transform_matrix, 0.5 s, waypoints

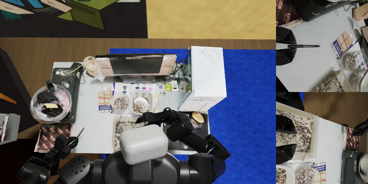R 249 19 187, -9 67 -73, 99 13 0, 23. L 171 398 127, 54 -29 -79, -50 -87 -2, 8. Camera 56 12 1381, 32 0 -95, 1 -100 0
right matrix: -0.091 0.992 -0.089 0.249 0.727 0.127 0.675 0.019 0.681 -0.004 -0.733 0.187; gripper: 0.023
left matrix: 0.673 -0.501 0.545 0.171 -0.406 -0.865 -0.295 0.398 0.619 -0.023 -0.785 0.127; gripper: 0.008

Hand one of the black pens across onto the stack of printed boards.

right matrix: -0.091 0.992 -0.090 0.249 0.727 0.128 0.675 0.019 0.681 -0.004 -0.733 0.187; gripper: 0.024
left matrix: 0.752 -0.158 0.640 0.146 -0.123 -0.987 -0.100 0.510 0.647 -0.003 -0.762 0.093; gripper: 0.000
